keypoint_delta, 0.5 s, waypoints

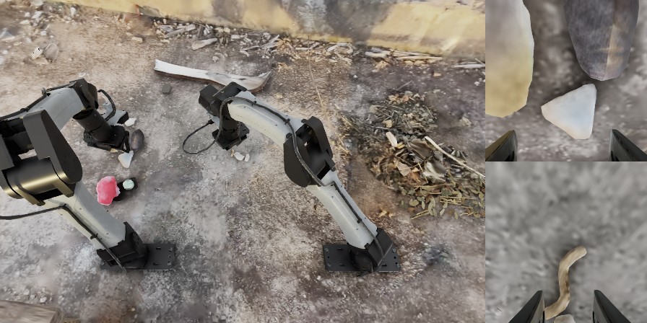R -53 708 424, -3 100 3, 80 0 59, 33. L -424 674 400, -1 100 0, 99 1 -15, 62. Camera 733, -2 89 46, 100 2 0

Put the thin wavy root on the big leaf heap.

R498509501505500502498499496 L503465493505499496496500497
